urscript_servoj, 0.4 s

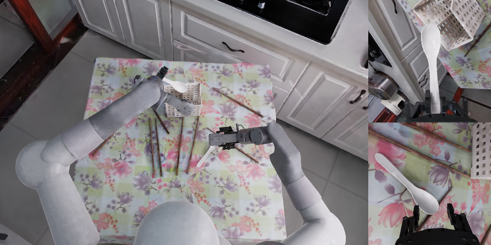R joints 36 44 -40 -92 -12 11 69, 479 -145 67, 24 48 -85, 92 18 36, 49. L joints -98 27 87 -83 18 22 -71, 613 96 306, 66 -4 -75, -62 55 -56, 16. Camera 39 1 1243, 40 0 -92, 2 -100 1
servoj([0.6370, 0.7715, -0.7003, -1.6009, -0.2035, 0.1906, 1.2058]) # right
rq_move(79) # right
servoj([-1.7172, 0.4745, 1.5141, -1.4448, 0.3114, 0.3838, -1.2305]) # left
rq_move(198) # left

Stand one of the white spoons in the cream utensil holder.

servoj([0.8656, 0.6888, -0.8904, -1.4521, -0.2747, 0.0372, 1.3799]) # right
rq_move(80) # right
servoj([-1.8460, 0.3739, 1.6591, -1.4533, 0.3835, 0.2583, -1.2428]) # left
rq_move(255) # left
